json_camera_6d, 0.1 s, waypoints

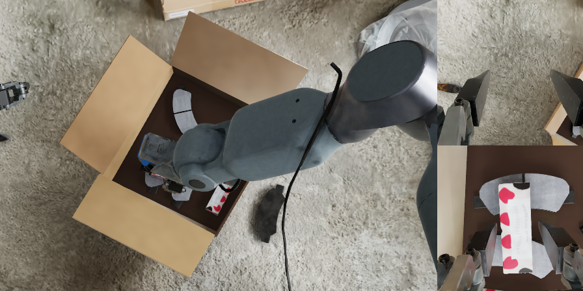R -92 52 1303, -23 11 97, 30 -94 18, 44. L -363 -100 1148, 13 -27 95, 98 -13 -17, 60. Camera 1331, 0 -19 -98
{"right": {"position": [-0.092, 0.052, 1.303], "rotation": [-0.926, -0.330, -0.181, 0.299, -0.937, 0.178], "gripper": 0.044}, "left": {"position": [-0.363, -0.100, 1.148], "rotation": [-0.171, -0.954, -0.247, 0.976, -0.130, -0.174], "gripper": 0.060}}

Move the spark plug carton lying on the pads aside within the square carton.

{"right": {"position": [-0.091, 0.052, 1.304], "rotation": [-0.929, -0.324, -0.180, 0.292, -0.938, 0.185], "gripper": 0.038}, "left": {"position": [-0.363, -0.100, 1.148], "rotation": [-0.177, -0.951, -0.255, 0.974, -0.133, -0.181], "gripper": 0.060}}
